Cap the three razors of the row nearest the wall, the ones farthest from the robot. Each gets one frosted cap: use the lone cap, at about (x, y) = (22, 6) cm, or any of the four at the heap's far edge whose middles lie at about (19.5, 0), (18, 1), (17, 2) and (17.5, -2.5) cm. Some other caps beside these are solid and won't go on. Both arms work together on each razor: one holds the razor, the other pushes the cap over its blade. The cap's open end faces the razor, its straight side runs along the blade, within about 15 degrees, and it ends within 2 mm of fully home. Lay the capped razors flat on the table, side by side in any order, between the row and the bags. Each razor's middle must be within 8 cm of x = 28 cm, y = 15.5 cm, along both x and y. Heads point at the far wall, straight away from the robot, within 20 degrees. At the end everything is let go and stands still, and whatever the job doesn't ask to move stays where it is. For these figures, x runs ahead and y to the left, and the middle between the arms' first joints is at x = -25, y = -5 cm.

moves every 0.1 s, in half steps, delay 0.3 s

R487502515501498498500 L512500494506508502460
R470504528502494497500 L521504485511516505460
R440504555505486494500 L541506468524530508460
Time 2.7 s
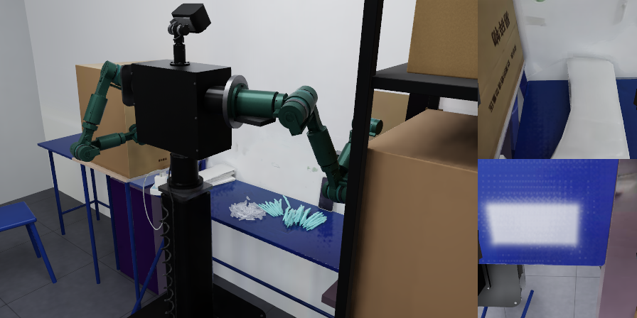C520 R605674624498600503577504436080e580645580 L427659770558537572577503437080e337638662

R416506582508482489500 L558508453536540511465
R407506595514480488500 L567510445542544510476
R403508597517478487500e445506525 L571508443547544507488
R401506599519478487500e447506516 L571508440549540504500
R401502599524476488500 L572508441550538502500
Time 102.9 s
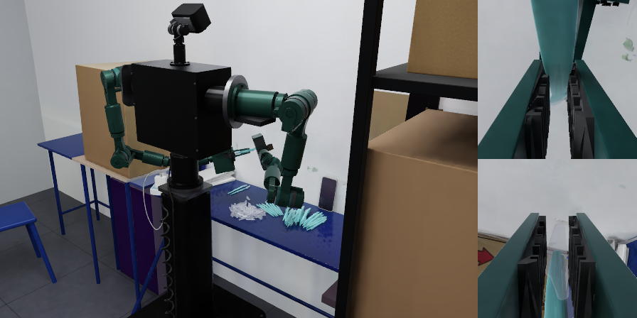C520 R523656727494517598532594486012e531651582 L512657719597479509522594473010e371654700

R493504490
R494502495
R494502498
R494502498 L499500504
R497502498 L499500504
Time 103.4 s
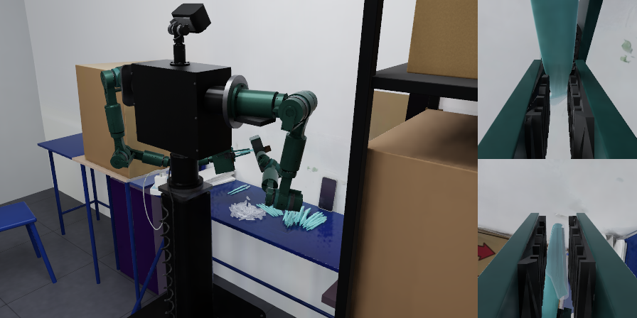C520 R521656723495516599532594487012e530652579 L513657718598480508522594473010e371654700

R497502498
R496502499
R494502498
R496502499
R496502499 L499498504
R494502498
R496502499
R496502499
R496502499
R496502499500498500515
R496502499500498500515
R498502499500500500508
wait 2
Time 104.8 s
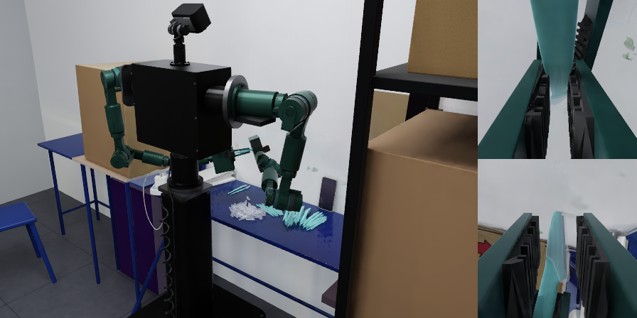C520 R519656723493516598532594487023e530652578 L512656719597480509522593472010e371654700

hold
R510498480
R521496461
R536496433
R548494409
R539500429 L500508503505500504491
R523502458 L501514506513500507491
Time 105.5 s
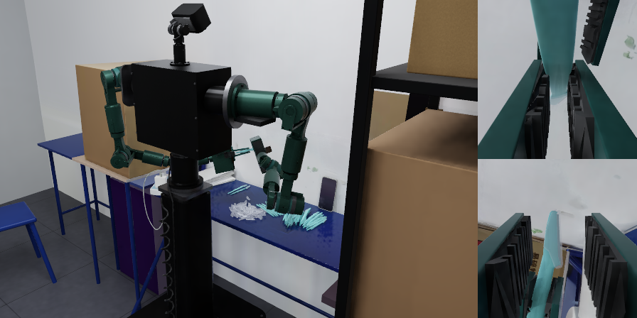C520 R523655717493516598532594487026e532653573 L512656720597480509522593472010e371654700

R511500481 L503530517527498517491
R504500495 L503546527538498525491
L503558537545496533491
L504566542551494539491
L503568544551494542491
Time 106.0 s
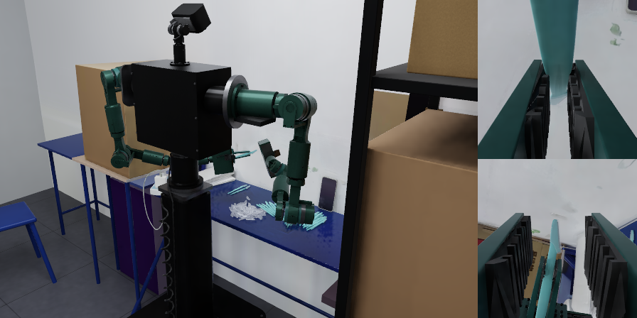C520 R530654704493516598533594487026e537655560 L513662722599488507513598487010e371654701

L502568546551494542491
L500568547548492542491
L501566550547492544491
L501566553546492546491
L502564556546492546491
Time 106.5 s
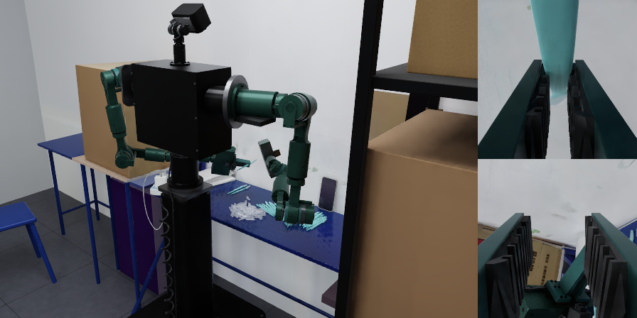C520 R530655704493516598533594487026e537655560 L513681734596522515474590535010e374655700

L500564554543492546491e559498493
L499564553541492549491e560494509
L496566554543496553491
L496570549540496554491
L503570534530498541491
